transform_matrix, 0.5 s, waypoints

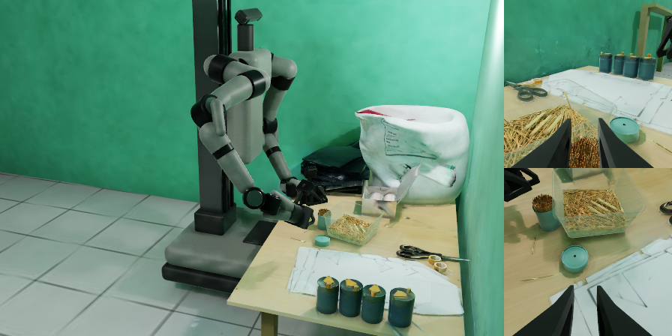R 362 -310 138, 34 79 -52, 92 -39 0, 19. L 352 -62 101, 66 -74 12, -75 -67 -2, 22. Base. Camera 684 -1748 848, -32 88 -34, 94 34 0
right matrix: 0.205 0.919 0.337 0.362 0.476 -0.394 0.786 -0.310 0.855 -0.001 -0.518 0.138; gripper: 0.019
left matrix: -0.093 -0.745 0.660 0.352 0.079 -0.667 -0.741 -0.062 0.992 -0.016 0.121 0.101; gripper: 0.022
base: 0.000 0.000 0.000

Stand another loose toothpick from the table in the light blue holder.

right matrix: 0.206 0.919 0.337 0.362 0.476 -0.395 0.786 -0.310 0.855 -0.002 -0.519 0.138
left matrix: 0.057 -0.805 0.590 0.321 -0.179 -0.590 -0.788 -0.053 0.982 -0.061 -0.177 0.096; gripper: 0.023
